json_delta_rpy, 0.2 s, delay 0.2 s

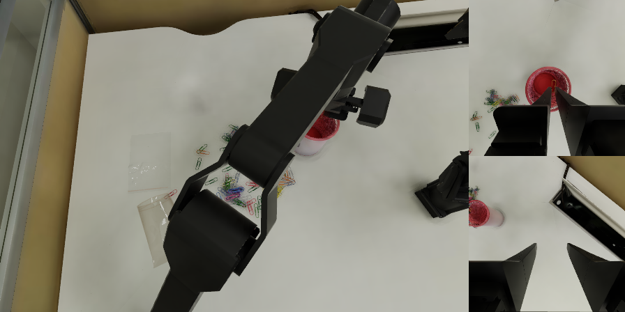R 255 -411 216, 30 14 -94, 37 -93 -2, 50. L 245 -139 128, 14 -26 -95, -70 -71 9, 5. Camera 49 141 598, 36 -16 -92, -43 -91 0

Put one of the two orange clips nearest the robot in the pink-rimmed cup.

{"left": {"position": {"x": 1.5, "y": -1.5, "z": -27.5}, "rotation": {"roll": 2.4, "pitch": 1.5, "yaw": 0.1}, "grip": 0.00}}
